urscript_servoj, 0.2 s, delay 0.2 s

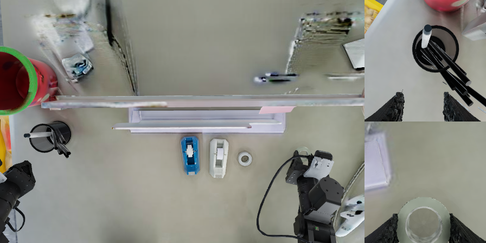R joints -14 88 40 -3 -2 -1, 362 -317 66, 62 -13 -78, -22 -97 -2, 44. L joints 34 107 109 -69 3 -1, 364 464 225, 34 16 -93, 54 -84 5, 37. Camera 563 6 946, -11 5 -99, -1 -100 -5
servoj([-0.2419, 1.5312, 0.7022, -0.0557, -0.0337, -0.0090]) # right
rq_move(136) # right
servoj([0.5868, 1.8659, 1.8949, -1.2071, 0.0598, -0.0147]) # left
rq_move(154) # left

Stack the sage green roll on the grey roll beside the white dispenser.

servoj([-0.1030, 1.2952, 0.5647, -0.1295, -0.0836, -0.0346]) # right
rq_move(254) # right
rq_move(151) # left
